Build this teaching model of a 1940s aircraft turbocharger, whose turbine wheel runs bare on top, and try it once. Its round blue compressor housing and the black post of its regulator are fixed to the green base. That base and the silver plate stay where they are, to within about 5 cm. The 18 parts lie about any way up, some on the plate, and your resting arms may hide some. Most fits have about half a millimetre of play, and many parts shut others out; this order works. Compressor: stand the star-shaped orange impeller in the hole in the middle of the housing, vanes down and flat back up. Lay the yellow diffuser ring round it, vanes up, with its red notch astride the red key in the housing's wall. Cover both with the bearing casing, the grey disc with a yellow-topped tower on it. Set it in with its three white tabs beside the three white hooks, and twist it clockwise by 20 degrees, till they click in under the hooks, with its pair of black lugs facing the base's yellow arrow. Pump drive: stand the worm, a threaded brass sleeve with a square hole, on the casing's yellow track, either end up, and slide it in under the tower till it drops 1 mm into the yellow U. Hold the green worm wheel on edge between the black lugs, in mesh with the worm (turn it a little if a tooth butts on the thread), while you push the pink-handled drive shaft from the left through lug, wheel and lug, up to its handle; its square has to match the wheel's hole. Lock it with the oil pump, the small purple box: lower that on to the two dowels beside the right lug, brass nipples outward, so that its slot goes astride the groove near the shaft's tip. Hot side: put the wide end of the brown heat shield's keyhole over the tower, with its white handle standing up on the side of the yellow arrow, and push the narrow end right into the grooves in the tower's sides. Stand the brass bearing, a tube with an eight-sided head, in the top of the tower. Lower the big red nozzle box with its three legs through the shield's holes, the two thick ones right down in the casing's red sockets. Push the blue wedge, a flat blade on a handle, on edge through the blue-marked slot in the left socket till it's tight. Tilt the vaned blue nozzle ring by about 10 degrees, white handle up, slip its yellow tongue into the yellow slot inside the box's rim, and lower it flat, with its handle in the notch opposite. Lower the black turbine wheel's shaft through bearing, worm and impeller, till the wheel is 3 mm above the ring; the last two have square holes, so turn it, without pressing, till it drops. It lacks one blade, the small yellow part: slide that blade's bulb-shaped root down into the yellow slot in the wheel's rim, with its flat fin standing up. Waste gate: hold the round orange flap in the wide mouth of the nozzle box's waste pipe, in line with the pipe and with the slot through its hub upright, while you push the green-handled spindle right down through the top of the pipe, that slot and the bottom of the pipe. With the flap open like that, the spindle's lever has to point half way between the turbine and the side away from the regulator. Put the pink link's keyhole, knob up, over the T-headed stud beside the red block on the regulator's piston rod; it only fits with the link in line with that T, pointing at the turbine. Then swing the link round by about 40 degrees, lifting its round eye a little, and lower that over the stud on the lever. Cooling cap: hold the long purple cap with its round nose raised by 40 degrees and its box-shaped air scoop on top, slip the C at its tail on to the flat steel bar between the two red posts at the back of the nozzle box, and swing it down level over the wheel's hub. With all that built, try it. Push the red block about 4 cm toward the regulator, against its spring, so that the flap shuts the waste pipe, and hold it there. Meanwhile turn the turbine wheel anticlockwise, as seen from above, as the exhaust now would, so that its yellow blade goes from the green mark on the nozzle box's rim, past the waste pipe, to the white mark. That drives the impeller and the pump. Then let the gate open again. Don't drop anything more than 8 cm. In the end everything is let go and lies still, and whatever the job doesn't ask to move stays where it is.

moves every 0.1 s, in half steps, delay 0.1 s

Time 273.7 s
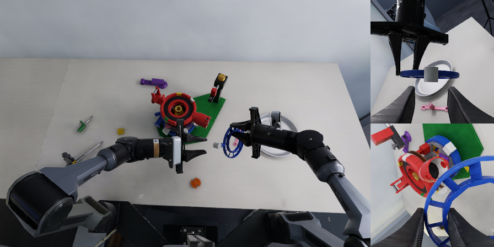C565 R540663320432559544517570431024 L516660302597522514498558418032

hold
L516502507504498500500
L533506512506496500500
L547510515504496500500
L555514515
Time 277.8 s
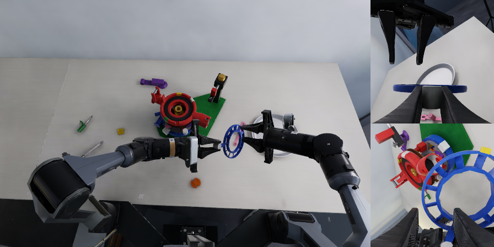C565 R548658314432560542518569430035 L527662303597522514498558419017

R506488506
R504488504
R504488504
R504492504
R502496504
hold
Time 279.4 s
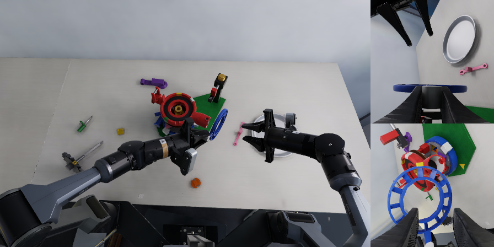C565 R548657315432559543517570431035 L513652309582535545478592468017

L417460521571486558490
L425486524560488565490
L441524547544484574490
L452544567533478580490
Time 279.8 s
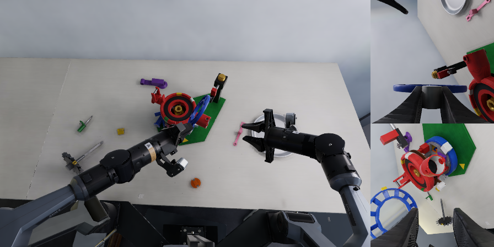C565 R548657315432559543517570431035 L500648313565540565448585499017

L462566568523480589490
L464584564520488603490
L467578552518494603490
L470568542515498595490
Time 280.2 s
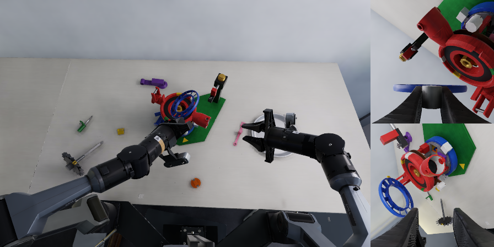C565 R548657315432559543517570431035 L494659323533558574413549501018

L478550531510498578490
L485538525510502566490
L491528519507502552490
L493522514506502544490
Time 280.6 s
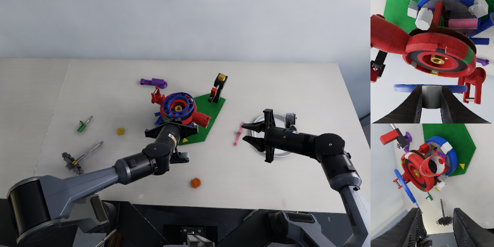C565 R548657315432559543517570431035 L492666327511564576401515502018

L497518512506502532490
L501516510505504524490
L506514508505504516490
L510514507503504510490
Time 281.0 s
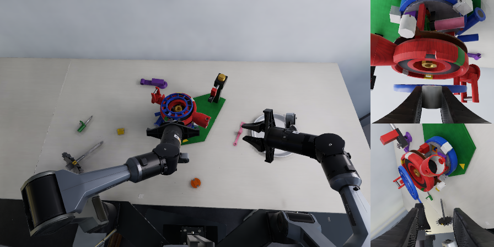C565 R548657315432559543517570431035 L491669328505564577400504503018

L506512506502504508490
L502510506502502506490
L502508506502502506490
L502508504502502506490
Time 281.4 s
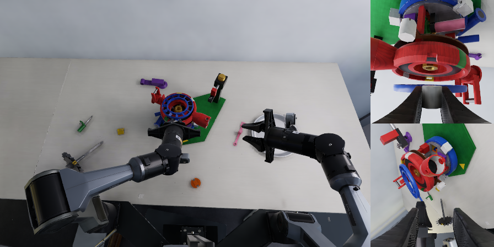C565 R548657315432559543517570431035 L492669328504564577400504503018

L502508504502504508490
L502506504502504508490
L502508504502504508490
L502506502500502506490
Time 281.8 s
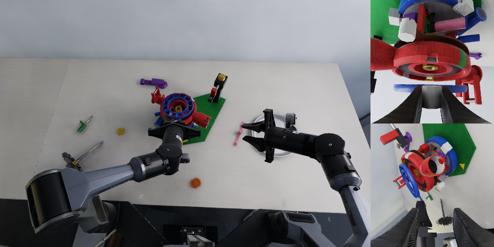C565 R548657315432559543517570431035 L492670328504563577400502503018

hold
hold
hold
hold
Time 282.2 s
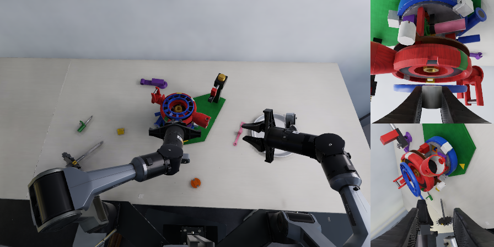C565 R548657315432559543517570431035 L492671328504563577400501504018

hold
L500504502502500498490
L502510504
L502516502
L502524500
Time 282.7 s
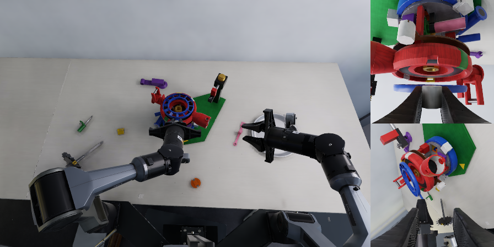C565 R548657315432559543517570431035 L492671329504562578400501504018

L500522498
L498518496498502500490
L498510496
L500508498
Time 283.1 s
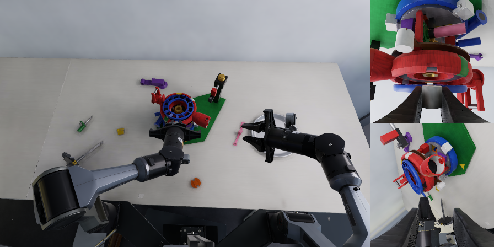C565 R548657315432559543517570431035 L492673329503563578400500504018

L500506498
L500506498
L500506498
L500506498
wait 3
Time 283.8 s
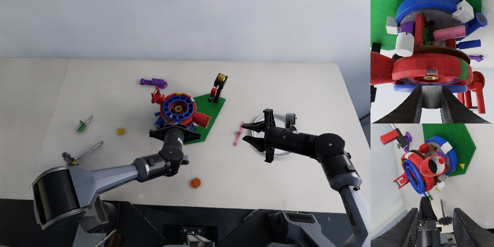C565 R548657315432559543517570431035 L492674328504563577400500505018

hold
L498500502
L496500504500498502490
L500500506
L503500510500500500490
L501500512
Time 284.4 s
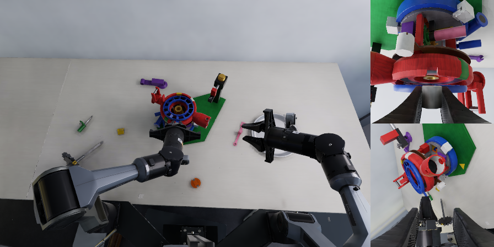C565 R548657315432559543517570431035 L492674328504563578400500505018

L499500512
L499500510
L500500508
L500500508
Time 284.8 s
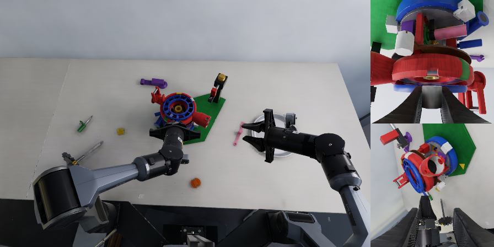C565 R548657315432559543517570431035 L492674329504563578400501505018

L500500508
L500500508
L500500508
L500500506
L500500504
hold
L500500504
hold
L500500504
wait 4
L498500500
L498500496498500502490
L500498494
L500498492
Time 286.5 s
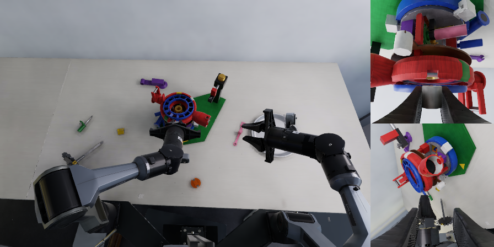C565 R548657315432559543517570431035 L492674329504563577400501505018

L500498492
L500498494
L500498494
L500498494
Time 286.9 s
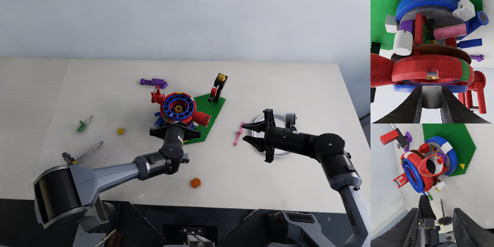C565 R548657315432559543517570431035 L492674329504563577400500505018

L500498494
L500498494
L500500494
L498500496
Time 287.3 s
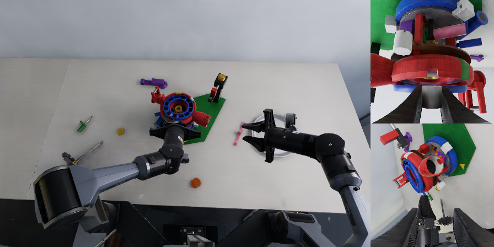C565 R548657315432559543517570431035 L492674329504564577400500505018

L498500496
L498500496
hold
hold
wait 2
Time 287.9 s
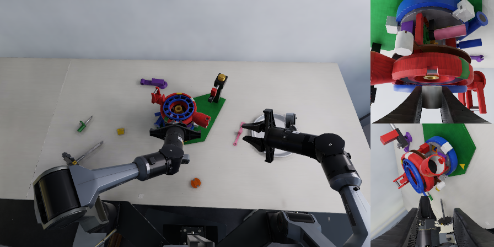C565 R548657315432559543517570431035 L492674329504564577400500505018

hold
hold
hold
hold
L498502498502498500490
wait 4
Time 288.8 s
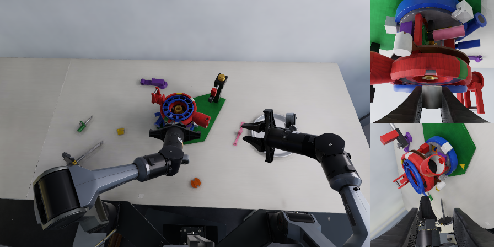C565 R548657315432559543517570431035 L492674328503563577400500504018

hold
L502500500
L504502500
L504502504
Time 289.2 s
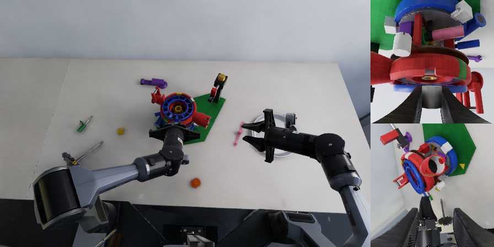C565 R548657315432559543517570431035 L492674328503563577400500504018

L504502506
L504502508
L505502512
L507502512
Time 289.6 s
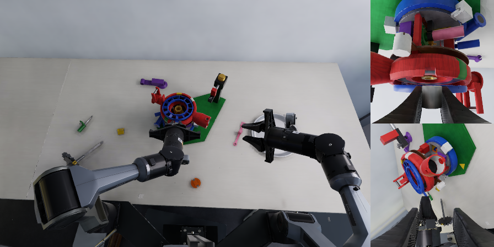C565 R548657315432559543517570431035 L492674328503563578400500504018

L505502512
L505500512
L505500510
L507500510
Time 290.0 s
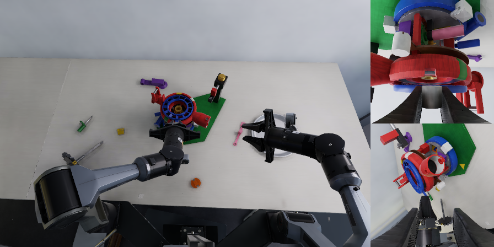C565 R548657315432559543517570431035 L492674329503563578400500504018

L507500510
L507500510
L506500508
L506500506
L504500506
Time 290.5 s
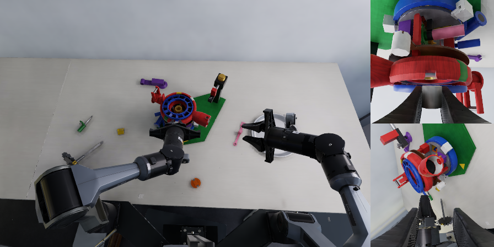C565 R548657315432559543517570431035 L492674329503563578400500503018

L504500504
L502500504
L502500504
L500500504
L500500504
L500500504
L500500504
L500500504
L500500504
L500500504
L500500500
L498498496
L500498494
L500498492498502500490
L502498492
L504498492
L502498492
L502498492
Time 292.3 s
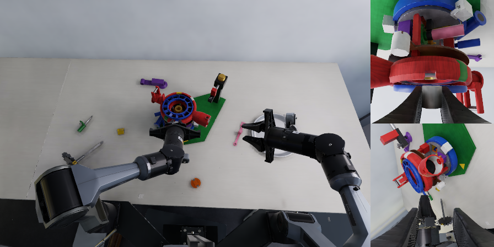C565 R548657315432559543517570431035 L492674329502563577400499504018

L502498492
L502498494
L502498494
L500500496
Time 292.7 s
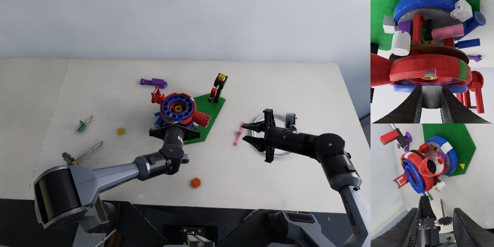C565 R548657315432559543517570431035 L492674329503564577400500504018

hold
hold
hold
hold
L502502498
L502500498500502500490
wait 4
L500500502
L500502504
L500502508
L501500510
L499500512
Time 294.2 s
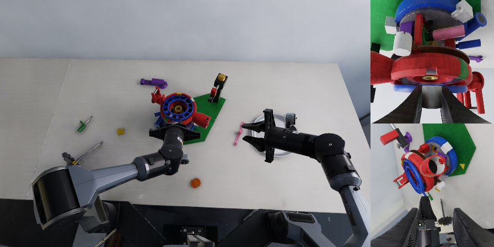C565 R548657315432559543517570431035 L492674329504564577400500505018

L499500512
L499500512
L499500512
L499500510
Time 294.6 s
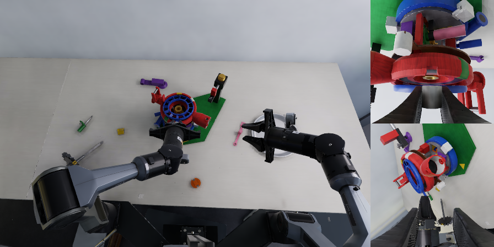C565 R548657315432559543517570431035 L492674329504564577400500505018

L499500510
L499500510
L498500508
L498500506
L498500504
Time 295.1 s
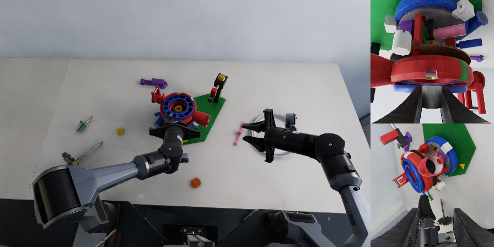C565 R548657315432559543517570431035 L492674330504564577400500505018

hold
hold
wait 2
L502502500510496495490
L502504504520492491490
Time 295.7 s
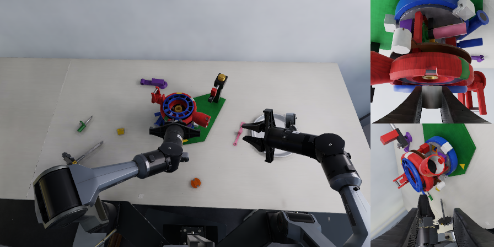C565 R548657315432559543517570431035 L492674331504563577400501505018

L500510502520494493490
L498512498518498499490
L498508498516498499490
L498508498516498499490
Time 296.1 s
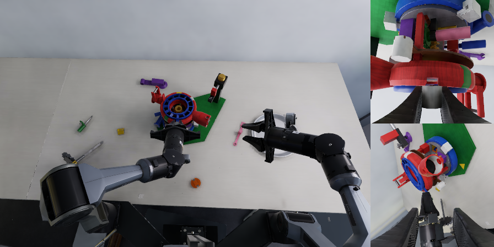C565 R548657315432559543517570431035 L492677330504556582400503503018

L498508498516498501490
L498510498516500501490
L498508498510500503490
L498506496504502504490
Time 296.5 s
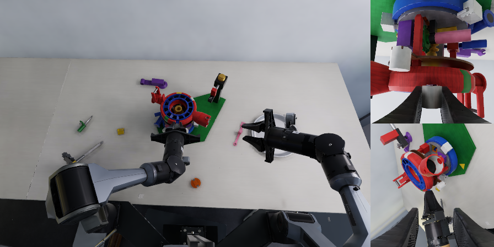C565 R548657315432559543517570431035 L492680330504551586400502504017

L500502496
hold
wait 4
L498500498500500502514
L498500498500500502512
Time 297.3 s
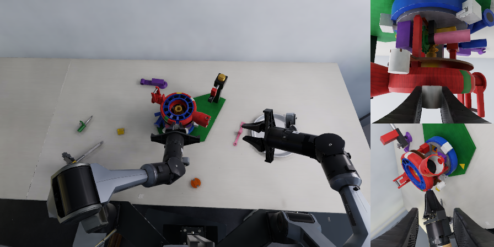C565 R548657315432559543517570431035 L492680330504550586400501504020

L498500500500500500508
hold
hold
hold
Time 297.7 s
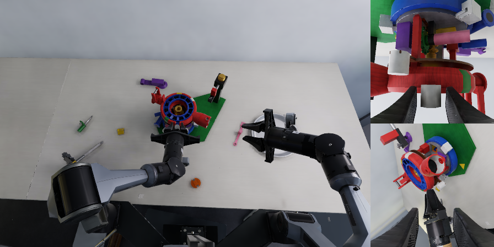C565 R548657315432559543517570431035 L492680330504550586400500505029

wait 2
L496496494500498500500
L493492490
L491484476500496502500
L488474465500494502500
L490472463
L492474464500496498500
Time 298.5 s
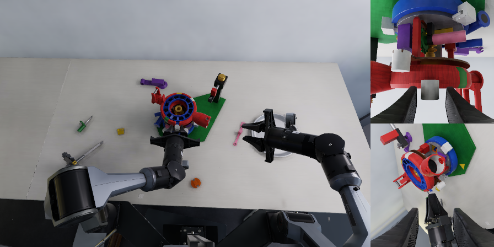C565 R548657315432559543517570431035 L492678325503551586400499504029

L495482476
L499488488500500496500
L498494496
L498494498
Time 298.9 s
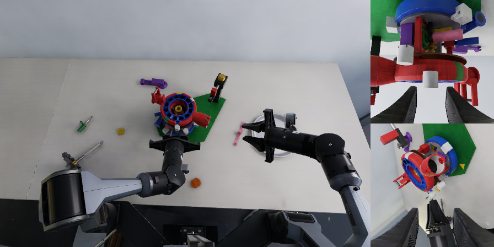C565 R548657315432559543517570431035 L492676322503551586400499504029

L498494498
L500494498
L500494498
L500494498
L500496498
hold
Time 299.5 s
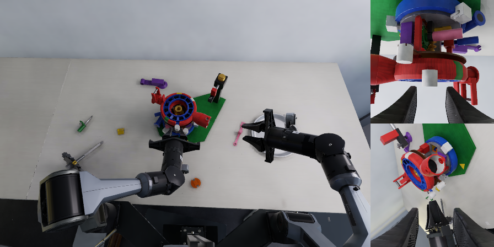C565 R548657315432559543517570431035 L492675322504550586400500504029

hold
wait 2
L498480504502496492500
L499460510503492482500
L499414518508488463500
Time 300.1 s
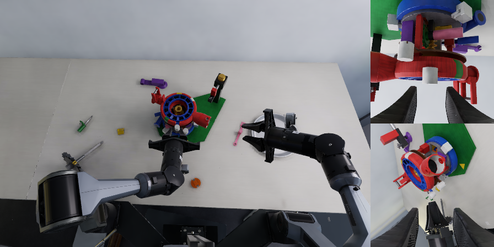C565 R548657315432559543517570431035 L492673322505550586400504504029

L501374526511484449500
L488350531512478437506
L474344532512476433506
L438388536502462436506
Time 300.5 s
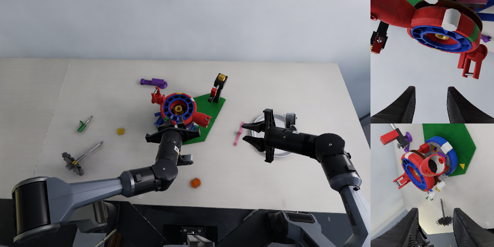C565 R548657315432559543517570431035 L491652326512542590406534496034

L412430539493452438500
L380490539481436443500
L360528538473428443500
L349546529471420442500
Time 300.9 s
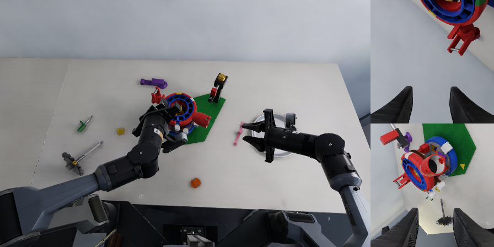C565 R548657315432559543517570431035 L477645331500545589424558470037

L347554517473416439500
L354554502476416437500
L361552492480416437500
L371546481484414437500
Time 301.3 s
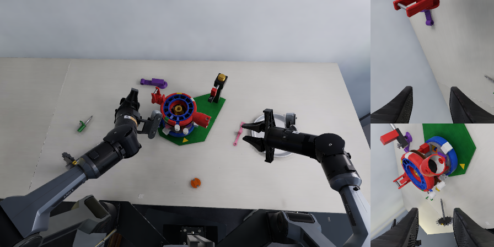C565 R548657315432559543517570431035 L447655332474565572477568430037

L384544474490414436500
L396540468496414436500
L404536463500414436500
L416530463506414436500
